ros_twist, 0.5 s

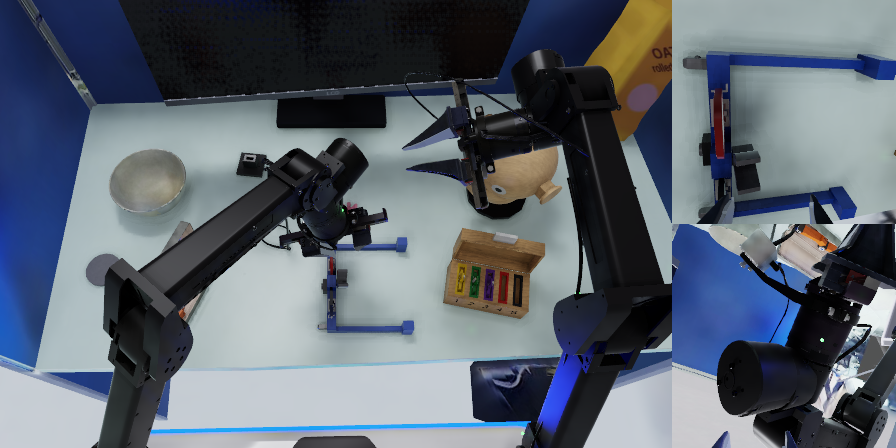R 385 -119 312, 1 92 -40, -93 -13 -33, 27. L 341 -27 115, 2 -26 -97, 8 -96 26, 39. Camera -4 -5 864, 46 -1 -89, -2 -100 0

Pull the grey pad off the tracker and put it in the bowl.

right_twist: {linear: {x: 0.001, y: 0.001, z: -0.005}, angular: {x: -0.01, y: 0.02, z: 0.00}}
right_gripper: {position: 0.027}
left_twist: {linear: {x: -0.028, y: 0.017, z: -0.012}, angular: {x: 0.01, y: 0.41, z: 1.37}}
left_gripper: {position: 0.040}
